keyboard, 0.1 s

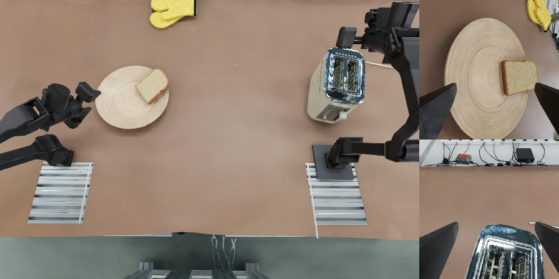R 502 634 623, 0 61 79, 100 0 0, 86. L -413 807 461, 34 65 68, 62 -69 36, 86. Camera 946, 2 93 36, 100 -2 0

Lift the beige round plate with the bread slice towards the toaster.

L> d2 f10 s8 k1 q1 l3
